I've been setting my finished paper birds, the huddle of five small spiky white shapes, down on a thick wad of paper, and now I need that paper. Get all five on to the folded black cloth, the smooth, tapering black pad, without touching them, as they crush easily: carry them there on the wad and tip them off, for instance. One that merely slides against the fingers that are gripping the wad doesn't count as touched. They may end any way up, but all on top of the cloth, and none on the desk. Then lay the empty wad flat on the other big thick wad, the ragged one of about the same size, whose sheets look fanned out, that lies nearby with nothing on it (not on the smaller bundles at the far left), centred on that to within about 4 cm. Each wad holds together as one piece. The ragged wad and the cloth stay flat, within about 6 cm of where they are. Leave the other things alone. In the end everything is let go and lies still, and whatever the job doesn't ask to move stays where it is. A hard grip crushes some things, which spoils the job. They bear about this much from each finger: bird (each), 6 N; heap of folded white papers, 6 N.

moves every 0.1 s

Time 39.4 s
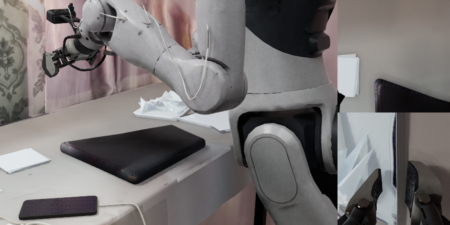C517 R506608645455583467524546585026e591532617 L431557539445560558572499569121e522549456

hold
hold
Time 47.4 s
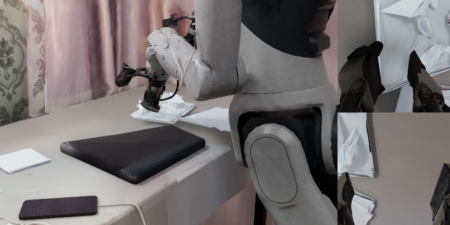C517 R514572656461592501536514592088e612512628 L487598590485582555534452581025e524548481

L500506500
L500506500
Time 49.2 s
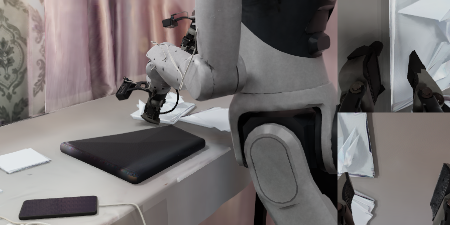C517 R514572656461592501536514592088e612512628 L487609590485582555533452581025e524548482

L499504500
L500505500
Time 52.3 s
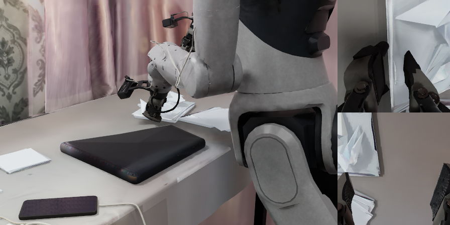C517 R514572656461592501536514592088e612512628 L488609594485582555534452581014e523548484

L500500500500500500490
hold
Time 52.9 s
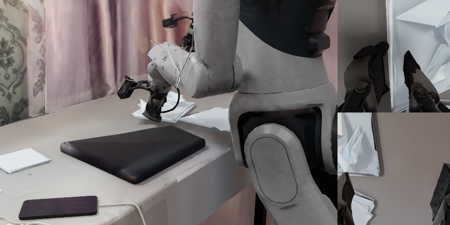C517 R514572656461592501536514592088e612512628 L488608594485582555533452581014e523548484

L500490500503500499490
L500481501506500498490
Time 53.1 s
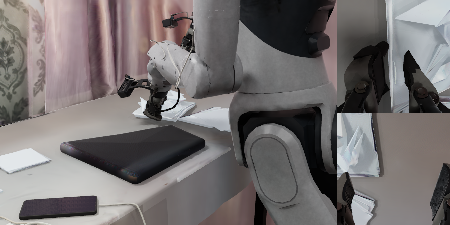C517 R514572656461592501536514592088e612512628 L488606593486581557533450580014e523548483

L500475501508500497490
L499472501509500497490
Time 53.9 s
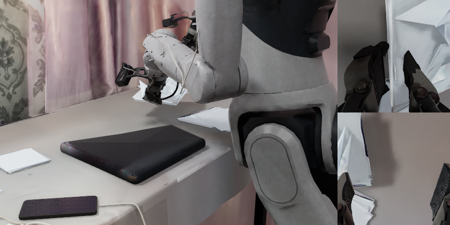C517 R514572656461592501536514592088e612512628 L488594594490574567530438573014e525549478

L499498501
L499498501
L499498501
L499498501
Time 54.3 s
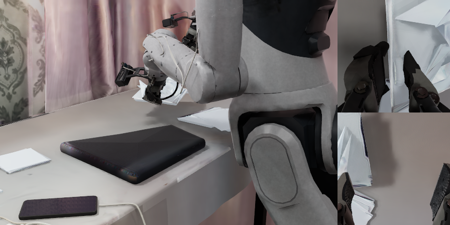C517 R514572656461592501536514592088e612512628 L488593594490574567530438572014e525549478

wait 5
L498500497502500499490
L497500494503501498490
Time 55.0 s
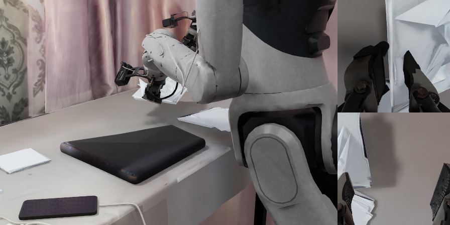C517 R514572656461592501536514592088e612512628 L488593594491572569530436571014e525549478

L492502484504501498490
L489502478505502498490
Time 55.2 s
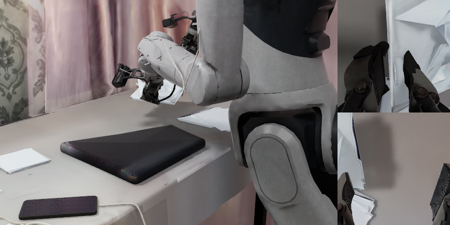C517 R514572656461592501536514592088e612512628 L486592591493569572530433568014e525549474

L485503470503502498490
L483502467500503499490
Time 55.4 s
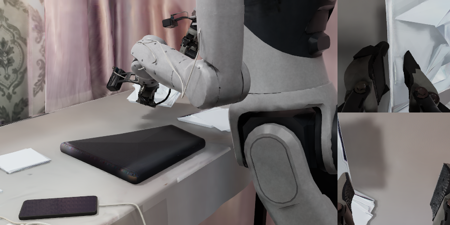C517 R514572656461592501536514592088e612512628 L483593585496568573531431566014e524550469

L482502466499504500490
L482501466499504501490
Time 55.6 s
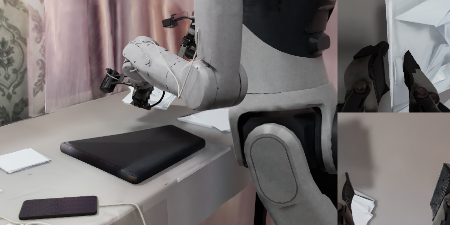C517 R514572656461592501536514592088e612512628 L480593578498568573533431565014e522549464

L483502465499504501490
L484501465500504500490
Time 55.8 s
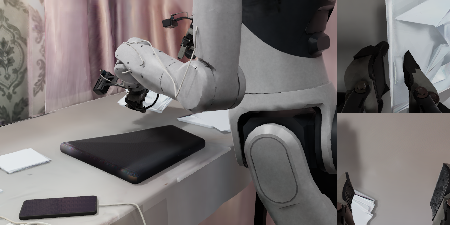C517 R514572656461592501536514592088e612512628 L477593571500568573535431564014e520549459

L489502477
L488502477499502500490
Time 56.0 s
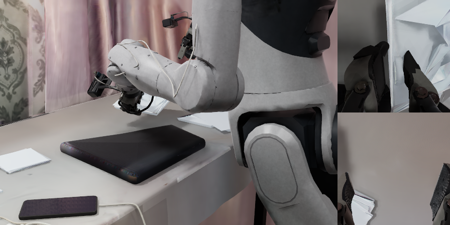C517 R514572656461592501536514592088e612512628 L475593567501568573536431563014e519548455

L488501472500505500490
L481502464499504501490
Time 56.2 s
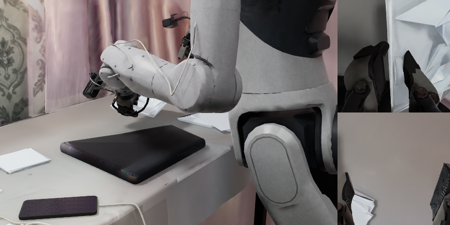C517 R514572656461592501536514592088e612512628 L472593561504568574539431561014e517547452

L488502477
L489501478499502500490
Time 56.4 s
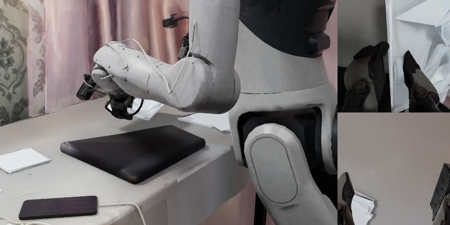C517 R514572656461592501536514592088e612512628 L469593556505568573540432561014e516547448

L489500472500505499490
L482502464499504500490
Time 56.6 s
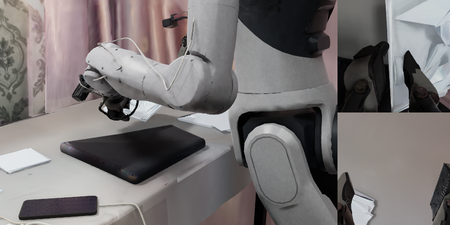C517 R514572656461592501536514592088e612512628 L467592551508568573542431559014e514545445

L488503476e498497491
L489503477499502500490
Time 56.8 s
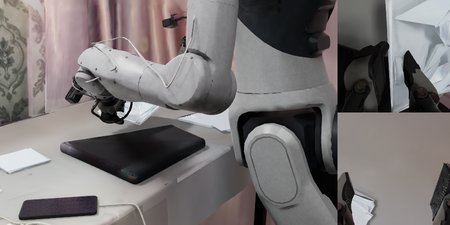C517 R514572656461592501536514592088e612512628 L465592546509568573543431559014e513544443

L487502472500504500490
L481503464499504500490
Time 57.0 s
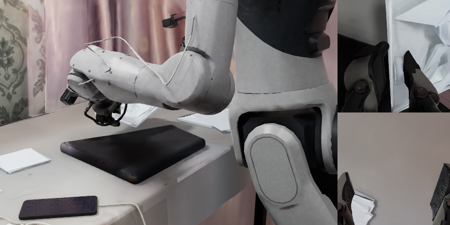C517 R514572656461592501536514592088e612512628 L462592540511567573546431557014e512543441

L488502477
L489502478499502501490
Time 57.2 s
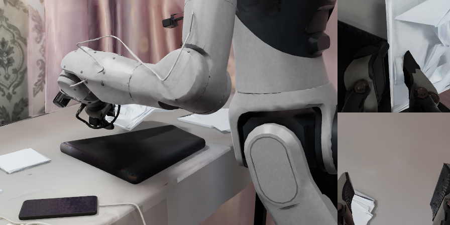C517 R514572656461592501536514592088e612512628 L459592536512568573547432556014e511542438

L488502473500504501490
L483504468499503501490
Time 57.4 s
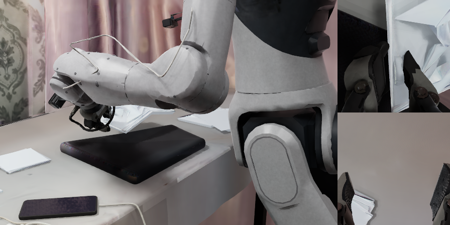C517 R514572656461592501536514592088e612512628 L457593530514567573549432554014e509541436

L483504469498503503490
L483504467499503504490
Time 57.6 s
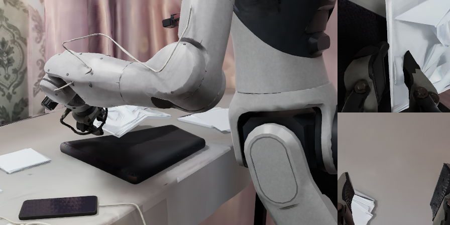C517 R514572656461592501536514592088e612512628 L453593524514568572553433553014e508539434

L488504474499502503490
L491505478498501506490e499491485
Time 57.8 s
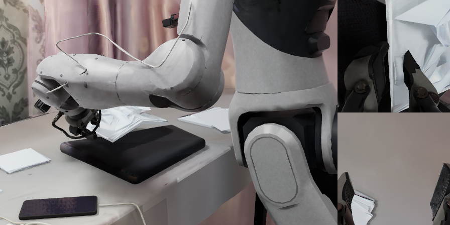C517 R514572656461592501536514592088e612512628 L451594520512569572555436553014e507538431

L493505481498501510490e505491484
L496505483498500512490
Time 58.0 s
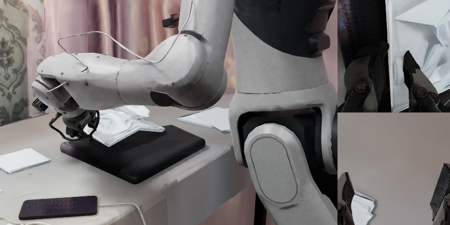C517 R514572656461592501536514592088e612512628 L449594516506570571561441553014e509536428

L499503489499500513490
L502500493501499513490
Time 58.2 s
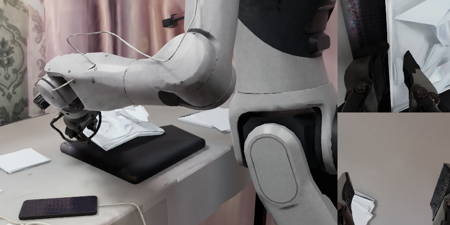C517 R514572656461592501536514592088e612512628 L448595514499571571566447553014e513535426

L504498496503498512490
L505496496504498511490
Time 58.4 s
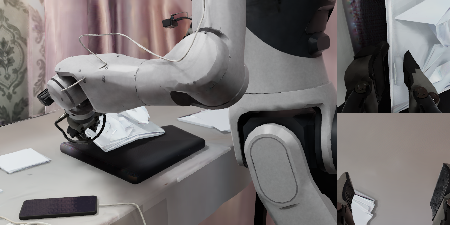C517 R514572656461592501536514592088e612512628 L449594514492568573570452553013e517534424

L505495495504499511490
L505494495504499510490
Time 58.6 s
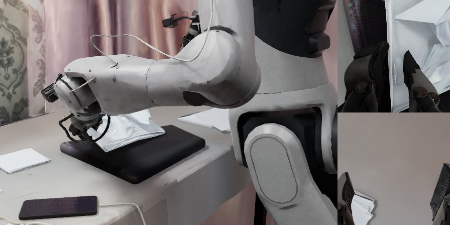C517 R514572656461592501536514592088e612512628 L450592513486565575574457551013e522533423

L505494495505498510490
L505493495505498509490
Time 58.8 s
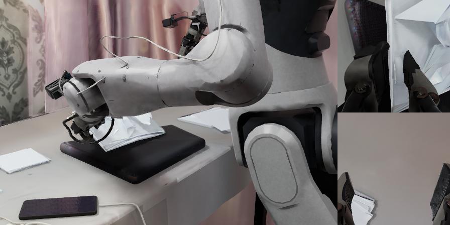C517 R514572656461592501536514592088e612512628 L450591513480560577577460551013e526533422

L506494495505499508490
L504494496506499509490
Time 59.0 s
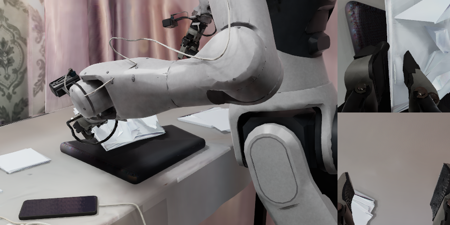C517 R514572656461592501536514592088e612512628 L451589512476555580579463549013e530532421

L502495497506499508490
L499496500505499507490
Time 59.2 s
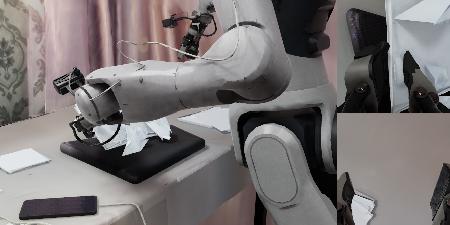C517 R514572656461592501536514592088e612512628 L451587512473550582581466548013e533532422

L495497503505498508490
L494497504506499507490
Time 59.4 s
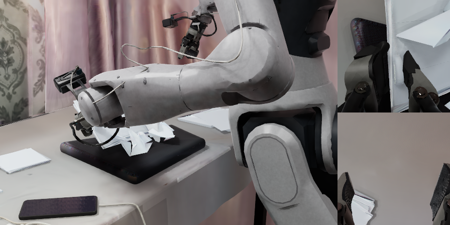C517 R514572656461592501536514592088e612512628 L450586513469545584582469547013e534532423

L495497505506500506490
L493497506506500507490
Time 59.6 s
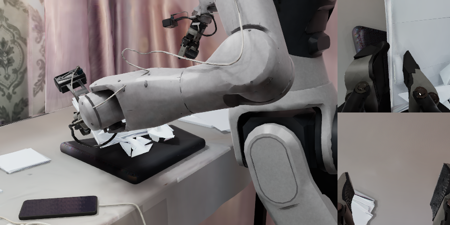C517 R514572656461592501536514592088e612512628 L449585514467539586584471546013e535533424

L494497507506500507490
L494498506505499506490
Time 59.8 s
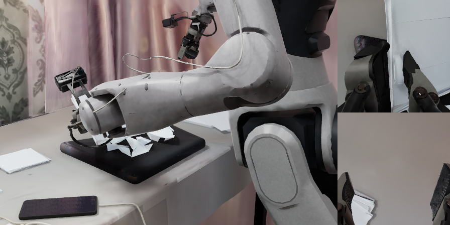C517 R514572656461592501536514592088e612512628 L447584515465534587585474545013e535534425

L494498506505499505490
L491497509506500505490
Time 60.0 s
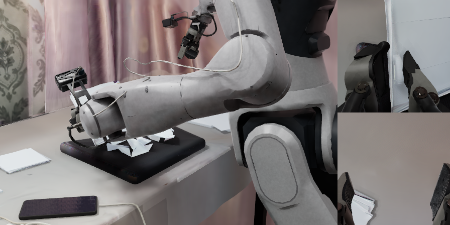C517 R514572656461592501536514592088e612512628 L446584516463529588586475544013e534535427

L488497511506501505490
L485493514504502503490
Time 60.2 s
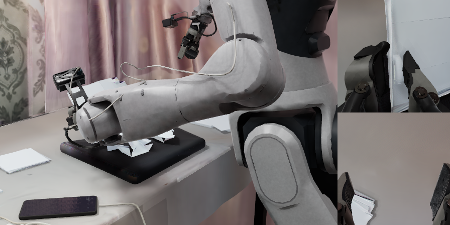C517 R514572656461592501536514592088e612512628 L443583519463524590587476543013e532537429

L484490514502502501490
L487490512e480500498
